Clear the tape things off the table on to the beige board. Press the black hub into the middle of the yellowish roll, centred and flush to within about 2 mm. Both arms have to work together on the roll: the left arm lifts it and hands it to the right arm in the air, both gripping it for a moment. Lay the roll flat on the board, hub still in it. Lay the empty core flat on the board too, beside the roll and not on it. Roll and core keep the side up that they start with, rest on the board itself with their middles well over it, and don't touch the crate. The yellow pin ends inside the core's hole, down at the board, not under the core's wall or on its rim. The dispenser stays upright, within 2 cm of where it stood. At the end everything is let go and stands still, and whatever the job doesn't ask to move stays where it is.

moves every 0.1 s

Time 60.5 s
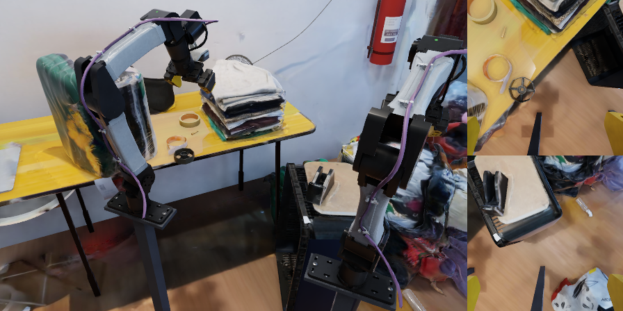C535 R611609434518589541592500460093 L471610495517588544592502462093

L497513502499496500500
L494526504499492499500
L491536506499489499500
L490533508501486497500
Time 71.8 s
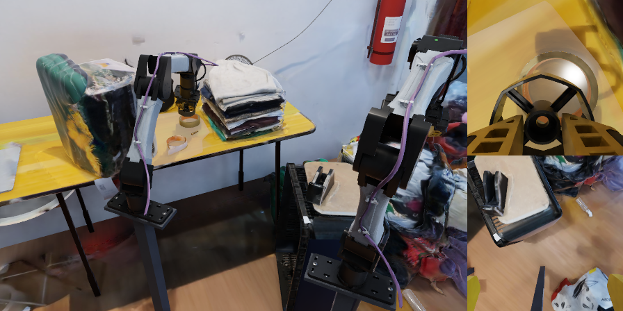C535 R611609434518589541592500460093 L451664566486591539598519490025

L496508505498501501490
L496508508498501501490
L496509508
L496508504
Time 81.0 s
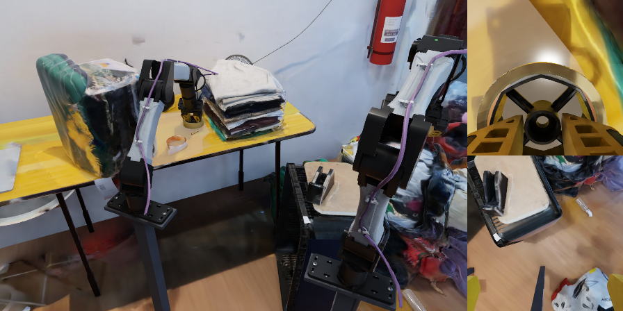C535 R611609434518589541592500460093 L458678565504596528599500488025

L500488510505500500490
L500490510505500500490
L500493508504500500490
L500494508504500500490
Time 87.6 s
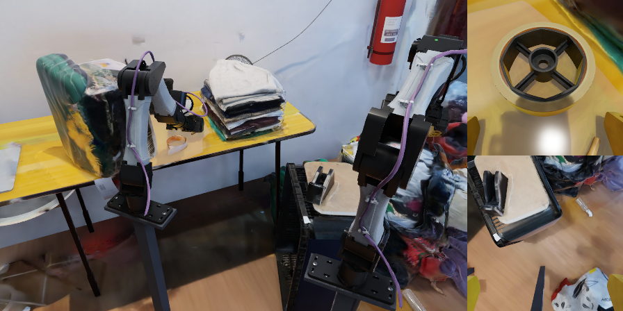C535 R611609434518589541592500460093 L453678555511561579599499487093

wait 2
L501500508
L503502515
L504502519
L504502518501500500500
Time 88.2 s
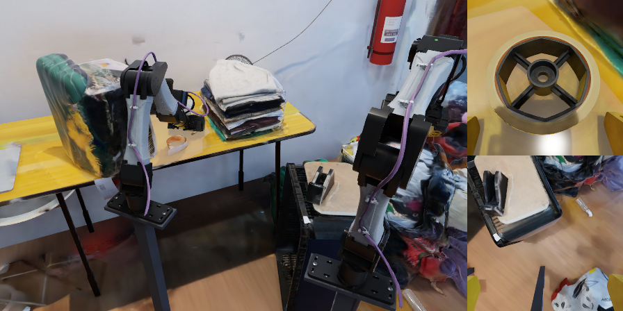C535 R611609434518589541592500460093 L454678559511560579599499487093

L503501511
L502501510
L502499510
L502498510501500500500
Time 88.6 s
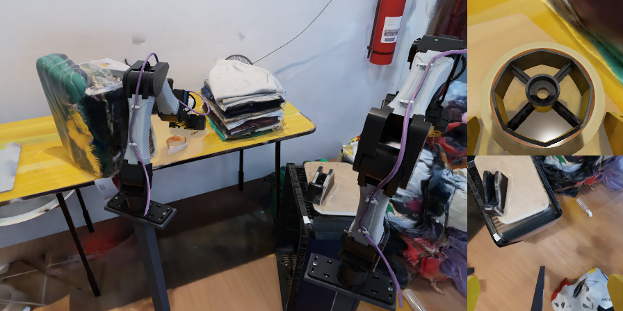C535 R611609434518589541592500460093 L455679563511559580599499487093

L502500508
L502502508
L502501509
L502500508500500500500
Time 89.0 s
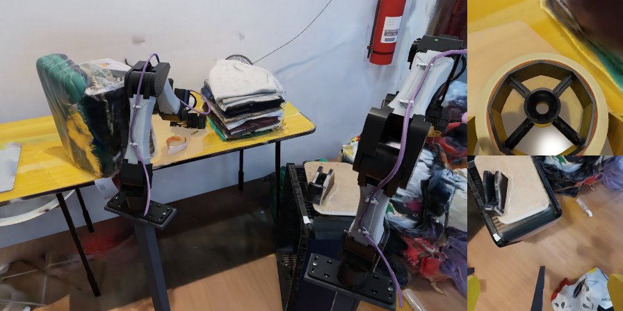C535 R611609434518589541592500460093 L455679565511558581599499487093

L501501505
L500502502
L500502501
hold
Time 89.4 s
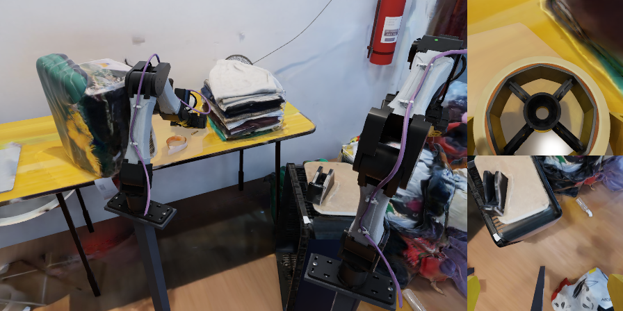C535 R611609434518589541592500460093 L455679566511558581599499487093

hold
L500500501500500500460
L500501501499500500460
L500501500499500500460
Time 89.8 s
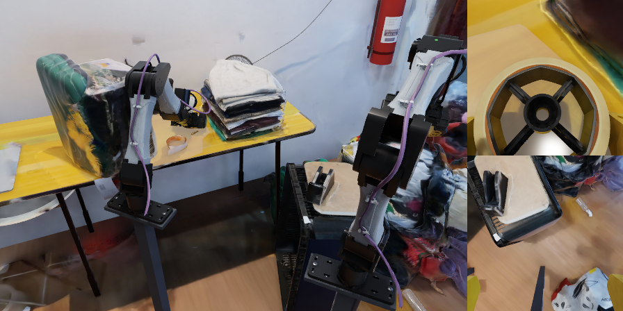C535 R611609434518589541592500460093 L455679566511558581599499487089

L501501500499500500460
L500501499499500500460
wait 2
R488508503503494499500 L500487499
R477516507506487498500 L500473498
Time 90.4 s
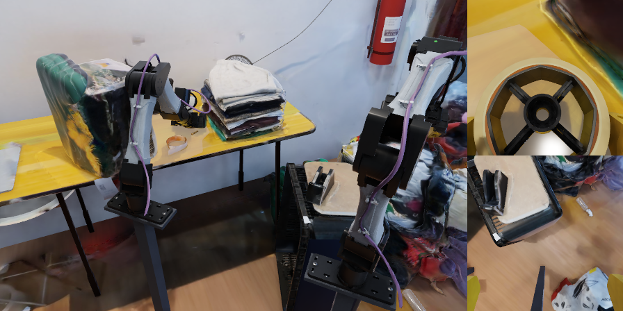C535 R610612434517590541592500461093 L455679567511559580599499487089

R467521509509482497500 L502467491500503500490
R463516514513478495500 L502461483501506500490
R464512518516477495500 L506463472503511499490
R465513520516477495500 L509472461503515498490
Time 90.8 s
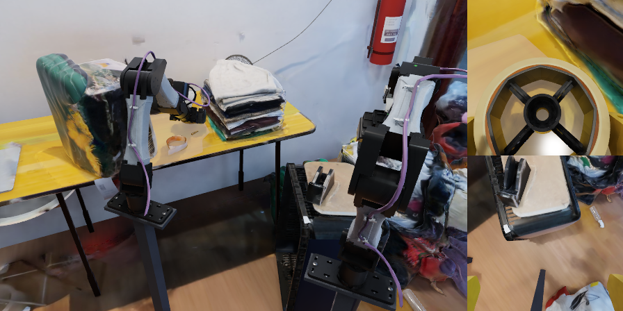C535 R598621435509587548598501480093 L456671562514559579599500483089

R466514521517477496500 L513484453501519498490
R465513521517477497500 L515488453501521498490
R464512521518477498500 L517485455503522498490
R463511521518477499500 L518482455504522497490
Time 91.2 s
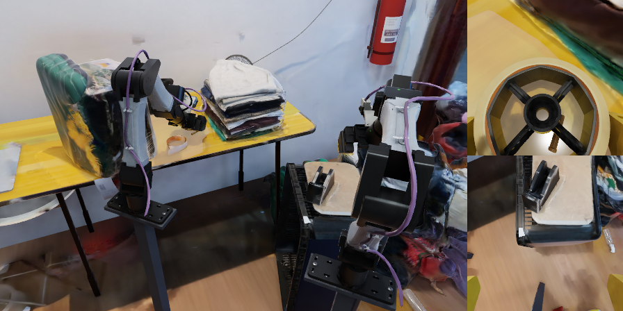C535 R588629438500582557600501499093 L458672550525562574595499468089

R462512521518477500500 L521481456505523497490
R462511520518477500500 L522482456505524497490
R462510520518477501500 L524484455504524497490
R461509520519476502500 L526486453503525497490
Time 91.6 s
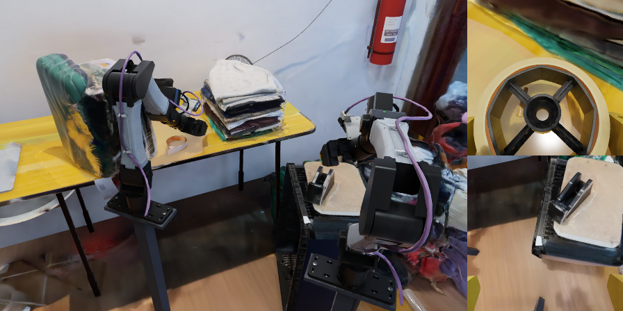C535 R575638441484576563597502523093 L463669536541561568586499449089

R460509520519476502500 L527487452502525497490
R459509520519476503500 L529489450502526497490
R459507520519476504500 L531491448501527497490
R459507520519476505500 L532493447501527497490
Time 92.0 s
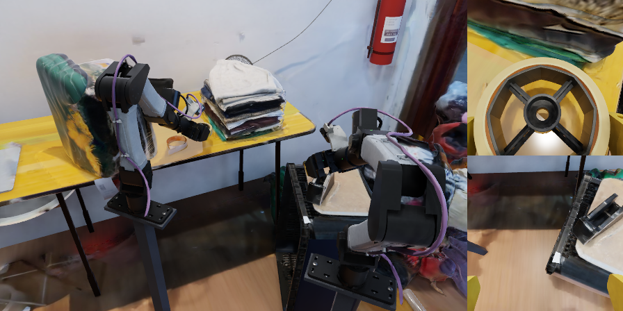C535 R565645444469569565591502541093 L469667526553560560575500434089

R459509520518476506500 L532494448500527497490
R458511518517476506500 L532494447500527497490
R457510517517476507500 L532494447500527497490
R457508517518476508500 L531494447500526497490
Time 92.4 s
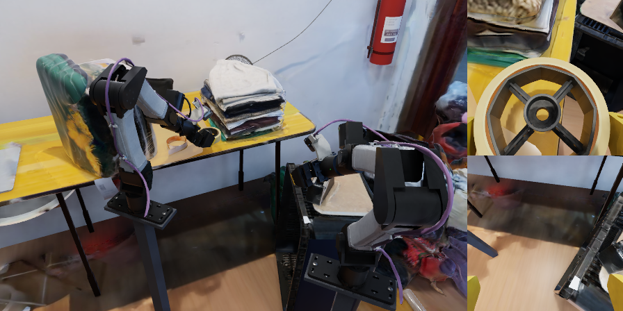C535 R552655448449561561579504561093 L479665513567559545556500417089

R457508517518476509500 L531495447499526497490
R458507516518476509500 L530496447499526497490
R464502514517479508500 L530496447498526497490
R470496511516483507500 L530496447498526497490
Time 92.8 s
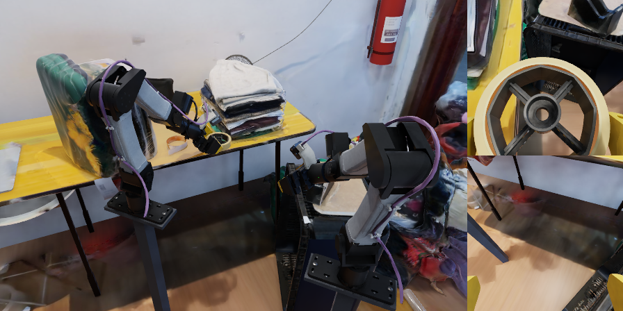C535 R542662451434552554566504575093 L489665502575560529536500407089

R480490507514488506500 L530495448498526497490
R487489503511492504500 L530493450498525497490
R492491500508494503500 L530491452499525496490
R493494498505495502500 L531488455499525496490
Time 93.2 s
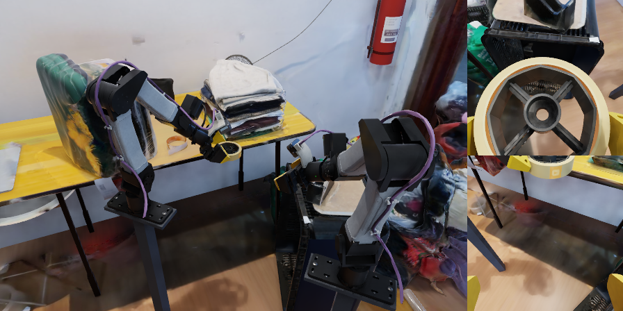C535 R539660453430546555562500579093 L498666489579561510513499401089

R494497497504495502500 L532487457499524495490
R494498497503495502500 L532489458498524496490
R495499497502496501500 L530493457497524497490
R497499498 L529494457496524498490
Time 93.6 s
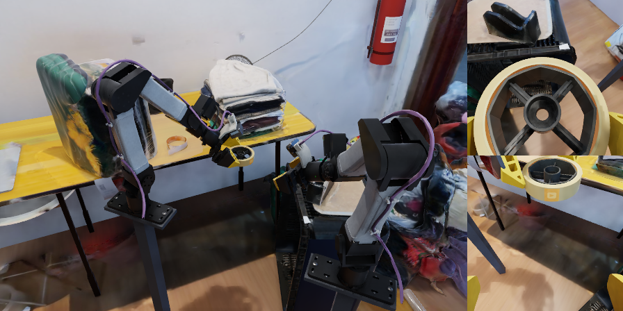C535 R538659453428544554559499581093 L509664478580560493491500400089

R498500499 L528493457496524498490
L526492459496522498490
L518493466496518498490
L514494470496515498490
